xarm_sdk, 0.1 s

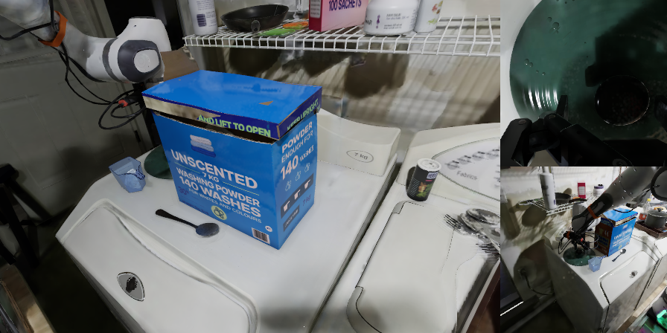R 587 137 41, -2 -1 -100, 96 28 -3, 79. Camera 194 -504 439, 61 55 -57, 63 -78 -9
arm.set_servo_cartesian([586.6, 136.5, 41.3, -178.6, 0.4, 106.4])
arm.set_gripper_position(810)

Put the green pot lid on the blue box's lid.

arm.set_servo_cartesian([595.4, 139.8, 26.2, -179.6, 0.2, 106.3])
arm.set_gripper_position(807)
